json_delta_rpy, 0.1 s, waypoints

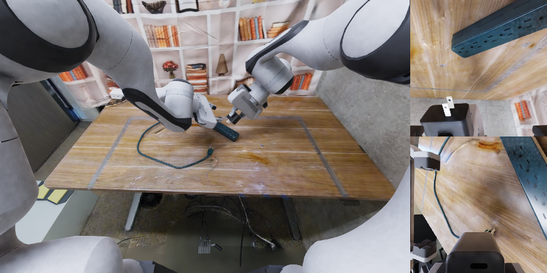R 584 -107 164, -31 65 -69, 28 -63 -72, 29. L 597 -24 171, 24 -86 -45, 96 26 1, 78. Camera 15 4 628, 69 3 -73, 3 -100 -2

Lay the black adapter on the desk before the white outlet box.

{"right": {"position": {"x": 7.7, "y": 10.2, "z": 12.0}, "rotation": {"roll": 8.5, "pitch": 2.5, "yaw": -1.6}, "grip": 0.00}, "left": {"position": {"x": -30.3, "y": 11.1, "z": 22.0}, "rotation": {"roll": -1.8, "pitch": -0.7, "yaw": 4.2}}}
